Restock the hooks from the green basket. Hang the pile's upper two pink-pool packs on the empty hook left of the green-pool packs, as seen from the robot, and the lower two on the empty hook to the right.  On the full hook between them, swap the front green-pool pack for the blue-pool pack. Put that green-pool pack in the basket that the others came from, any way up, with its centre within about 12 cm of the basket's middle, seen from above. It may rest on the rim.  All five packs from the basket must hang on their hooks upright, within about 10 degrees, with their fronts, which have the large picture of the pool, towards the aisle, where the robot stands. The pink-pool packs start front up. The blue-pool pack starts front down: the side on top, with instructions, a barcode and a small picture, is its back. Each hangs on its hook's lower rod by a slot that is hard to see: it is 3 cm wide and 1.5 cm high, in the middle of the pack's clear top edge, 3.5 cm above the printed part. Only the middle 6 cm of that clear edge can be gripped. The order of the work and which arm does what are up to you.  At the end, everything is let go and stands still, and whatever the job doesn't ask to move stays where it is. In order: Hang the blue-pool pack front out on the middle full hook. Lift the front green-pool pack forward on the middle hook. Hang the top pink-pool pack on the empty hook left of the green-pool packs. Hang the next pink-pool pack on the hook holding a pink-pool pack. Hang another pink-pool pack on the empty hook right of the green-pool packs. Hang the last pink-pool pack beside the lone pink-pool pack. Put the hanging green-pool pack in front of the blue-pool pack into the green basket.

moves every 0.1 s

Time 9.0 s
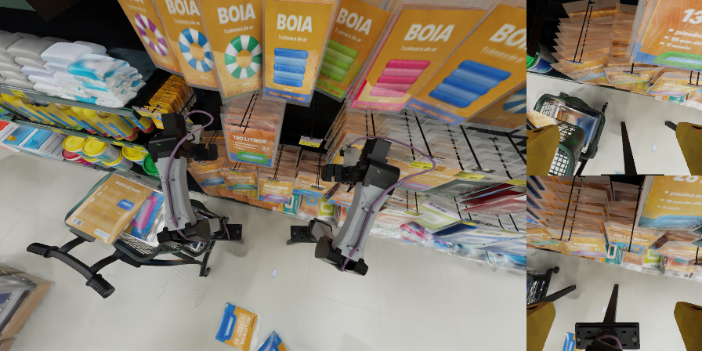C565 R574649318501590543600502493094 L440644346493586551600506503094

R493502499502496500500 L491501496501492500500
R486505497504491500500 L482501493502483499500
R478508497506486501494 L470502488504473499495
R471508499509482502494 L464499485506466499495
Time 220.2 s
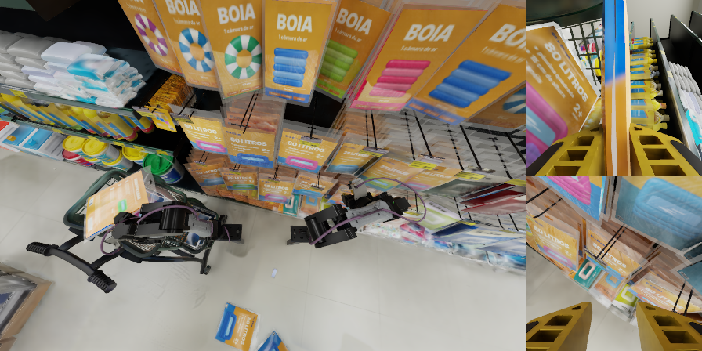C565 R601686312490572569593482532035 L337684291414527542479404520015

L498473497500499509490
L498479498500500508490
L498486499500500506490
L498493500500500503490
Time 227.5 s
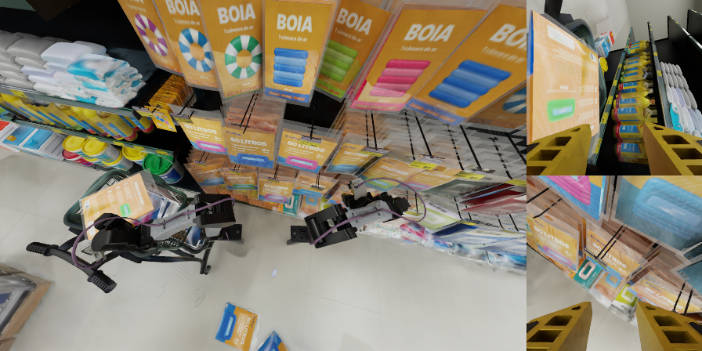C565 R601686312490572569593482532035 L352655281412531537480407531042

done
